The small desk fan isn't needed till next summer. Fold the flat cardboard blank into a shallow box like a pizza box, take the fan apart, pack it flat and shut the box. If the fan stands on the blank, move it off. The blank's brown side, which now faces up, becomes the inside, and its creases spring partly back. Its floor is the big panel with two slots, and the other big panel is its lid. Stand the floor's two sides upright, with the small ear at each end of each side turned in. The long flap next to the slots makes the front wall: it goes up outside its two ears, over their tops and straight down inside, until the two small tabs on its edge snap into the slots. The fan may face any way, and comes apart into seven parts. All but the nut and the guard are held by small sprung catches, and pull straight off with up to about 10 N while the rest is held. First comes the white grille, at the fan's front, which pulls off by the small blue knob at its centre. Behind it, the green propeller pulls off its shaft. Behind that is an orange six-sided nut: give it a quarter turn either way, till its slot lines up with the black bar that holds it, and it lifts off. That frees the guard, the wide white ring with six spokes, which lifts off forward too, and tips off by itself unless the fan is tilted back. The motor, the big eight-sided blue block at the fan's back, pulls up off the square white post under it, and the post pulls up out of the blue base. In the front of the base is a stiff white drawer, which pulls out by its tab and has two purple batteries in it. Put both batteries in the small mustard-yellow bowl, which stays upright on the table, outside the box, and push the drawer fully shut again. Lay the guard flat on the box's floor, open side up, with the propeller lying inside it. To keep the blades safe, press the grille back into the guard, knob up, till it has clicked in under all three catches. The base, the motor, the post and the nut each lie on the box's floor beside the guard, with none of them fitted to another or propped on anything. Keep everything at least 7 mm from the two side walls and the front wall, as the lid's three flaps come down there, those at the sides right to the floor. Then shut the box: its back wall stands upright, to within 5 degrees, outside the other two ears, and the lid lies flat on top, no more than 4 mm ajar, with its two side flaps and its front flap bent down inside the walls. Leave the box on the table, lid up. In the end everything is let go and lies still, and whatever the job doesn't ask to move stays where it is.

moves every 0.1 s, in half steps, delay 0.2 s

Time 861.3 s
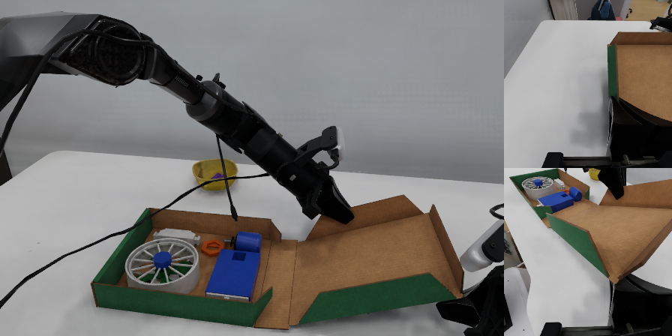C527 R561599348451566557575498566000 L540592389576563488484499401002

R499498504
R499498504
hold
hold
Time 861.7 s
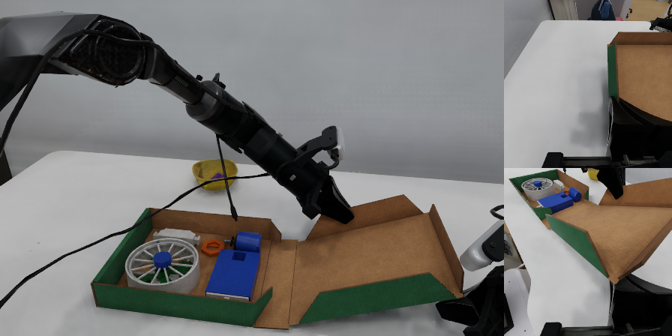C527 R561599349451566557576500565000 L540592389576563488485499401002

L502500498500500500528
L502500498500500500528
L502502498500500500519
L499506496
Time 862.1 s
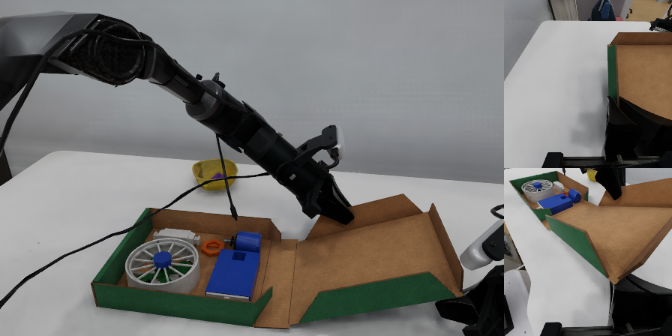C527 R561599349450565558576500565000 L540592389577563488485500401019

L499506496
L500506498
L498506498
L498506498
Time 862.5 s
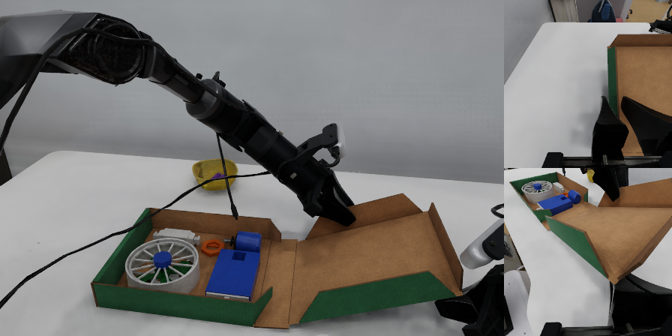C527 R561599349450565558576500565000 L541591389577563488485500401029

L498506498
L472472501
L446438504
L414434511493486505500
L395444516484472511500
L376476514475458519494
L368500512468448525494
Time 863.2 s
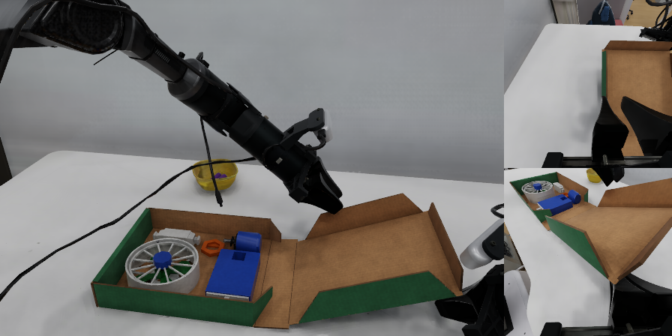C527 R561599349450565558576500565000 L533583389576564489488497401029

L363510510467442527493
L361510511467442529500
L362510513467440529494
L361508511467440529500
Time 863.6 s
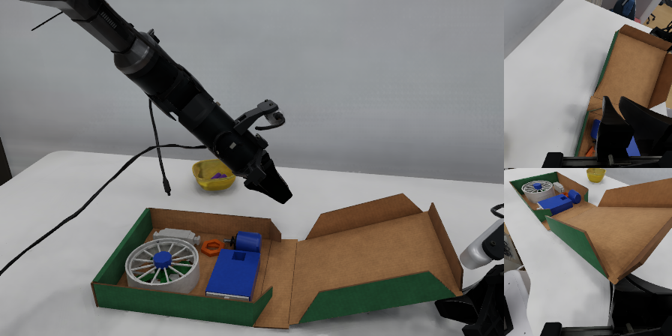C527 R561599349450565558576500565000 L511582389569572498518480404021

L360510511465440527494
L359510509465440527500
L359510507467440529495
L358508503465442529500
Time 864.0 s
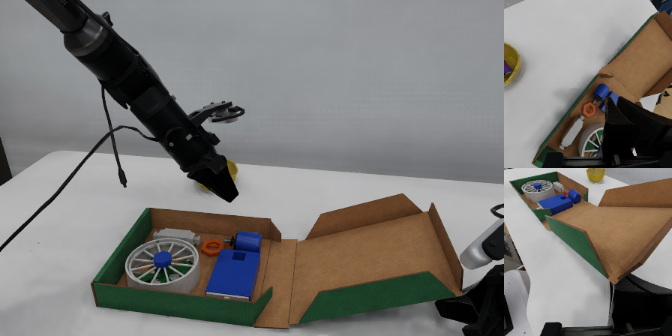C527 R561599349450565558576500565000 L490583390556583504552469420013

R484470501505498503500 L360508501465442527500
R470438504507498507500 L357508499463442528500
R458414506508496509500 L356510496463442528500
R449404502506496511500 L358510493463442530500
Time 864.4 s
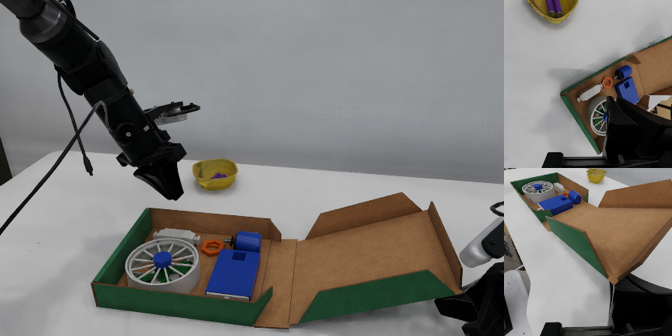C527 R560597350450564558575499566000 L467583392542591505579466449009

R443410499504496511500 L366520483472456524491
R440416497504496511500 L373530474481470516491
R433424501502496510500 L379544463492486510500
R427430502502494508500 L383556452495496505500
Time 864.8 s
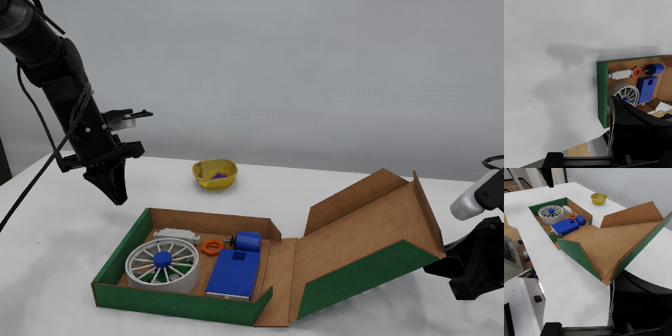C527 R553582352446558561573498568000 L446586390528596498594472481000

R423436505502494508500 L422540468
R423440505500496508500 L461520489
R423444511501500506500 L487508498
R422444519501504506500 L495506497
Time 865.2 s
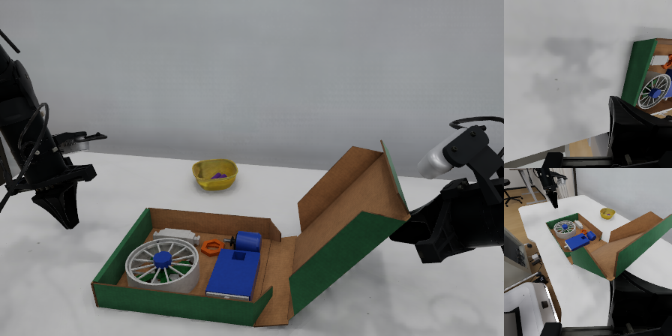C527 R540570352440555558569499573000 L430592384526597496595474486000

R419450522501506504500 L495506497
R417454522501508504500 L495506497
R415460523501508504500 L495506497
R415464523501508504500 L495506497
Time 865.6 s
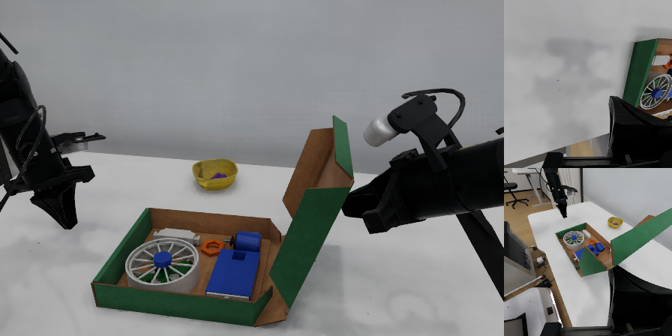C527 R525563354438555556567499574000 L429592384526597496595474485000

R413470523501508504500 L498504498
R410476522500506502500
R442488515498506500500
R474496511
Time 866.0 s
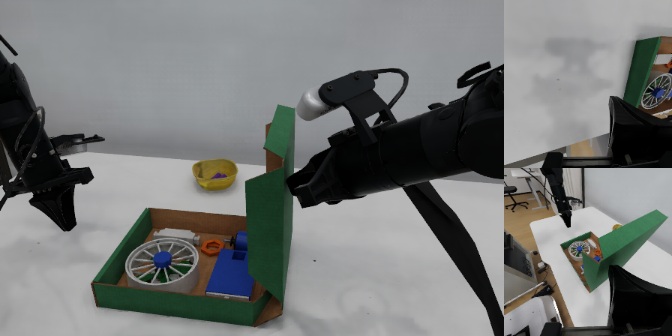C527 R510558356438554558568500573000 L429593384526597496595474485000

R495500507
R501500506
R501500504
R501498504
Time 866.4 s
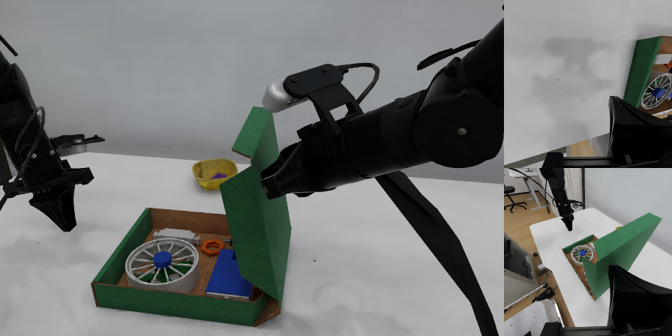C527 R505557358439555558569500572000 L429593384526596495595474485000

R501500504
hold
hold
hold
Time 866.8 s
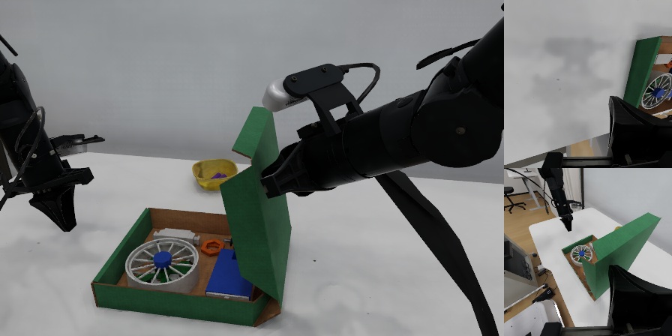C527 R505557358440555558570500572000 L429593384526596495595474485000

hold
R469504508
R440510514
R420518518
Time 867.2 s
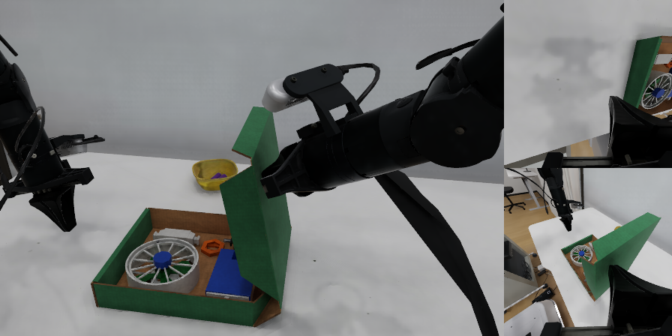C527 R504557358440555558570500572000 L429593384526596495595474485000

R418526518
R420536516502502502500
R419542514
R419542514
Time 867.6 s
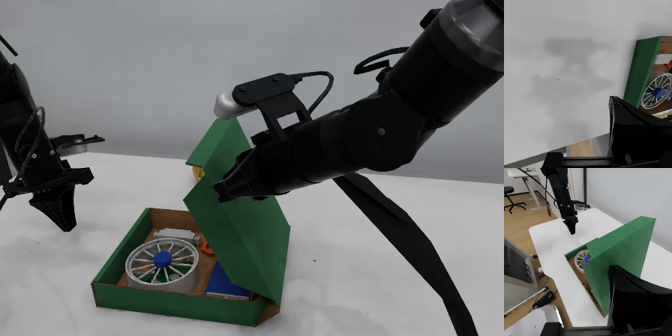C527 R491561361440555558570500572000 L429593384526596495595474485000

R420540516
R437538512
R455536509
R467534508
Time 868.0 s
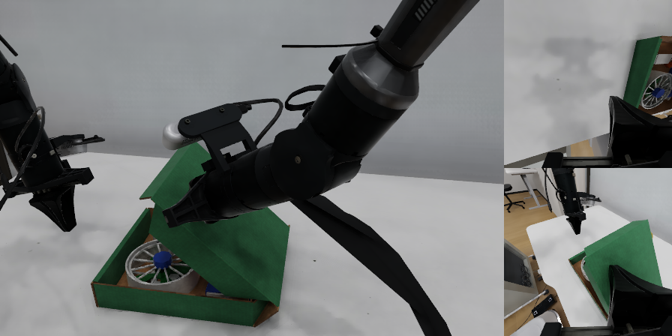C527 R478570363440555558570500572000 L429593384526596495595474485000

R469534508
R471536506
R471536506
R473538505
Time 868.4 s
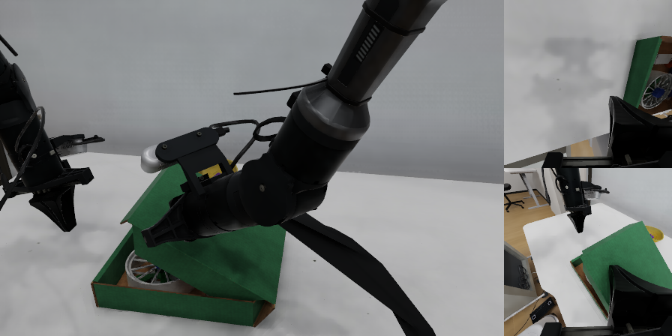C527 R472577364440555558570500571000 L429593384526596495595474485000

R476538505
R478540504
R480542504
R482542503
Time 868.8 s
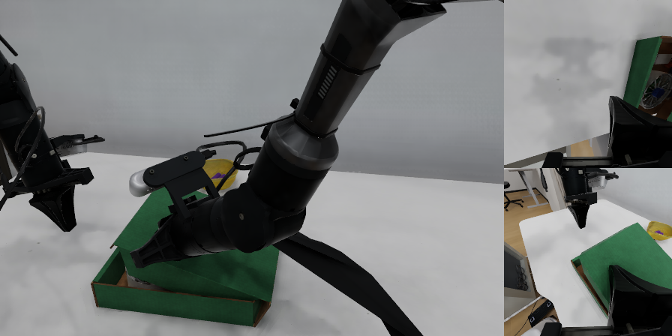C527 R468585365440555558570500571000 L429593384526596495595474485000

R484542503
R489540504
R491538504
R492522502
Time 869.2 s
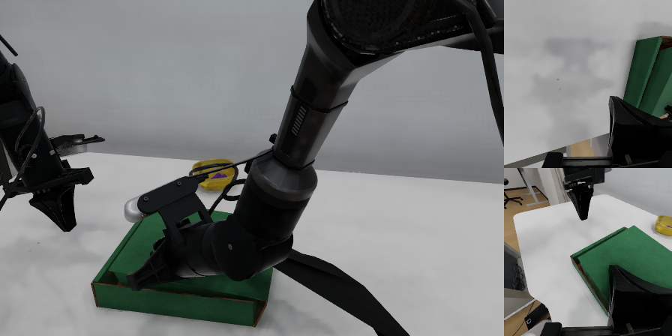C527 R466593365440555558570499572000 L429593384526596495595474485000

R498514498
R503514493
R505514493
R505514493
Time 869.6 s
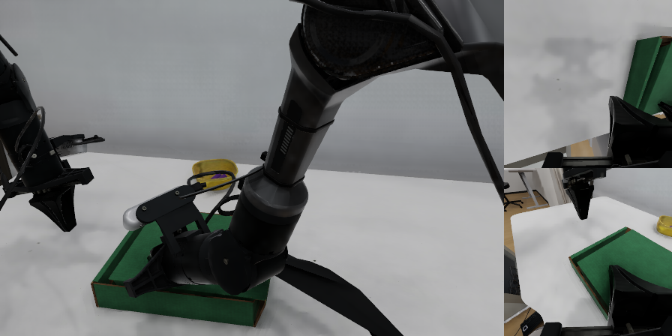C527 R464595366439552560570499571000 L429593384526596495595474485000

R505514493
R503514493
R505514493
R505512493
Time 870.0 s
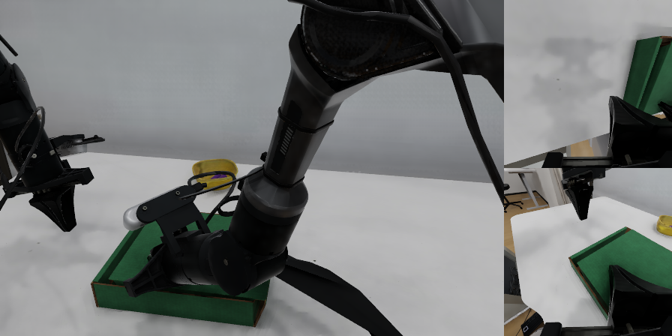C527 R464595366439552560570500571000 L429593384526596495595474485000

R505512493
R503512493
R503512493
R529476492495500495500
R553442490493502495500
R584446500473516489500
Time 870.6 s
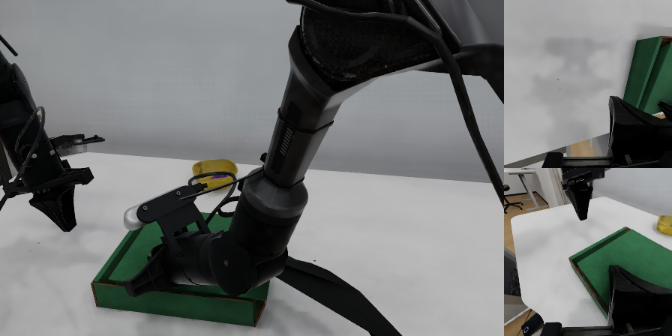C527 R465595366439552560570500571000 L429593384526596495595474485000

R600454519459532488500
R602458533449544492500
R606466532444550495500
R604470531443552501500
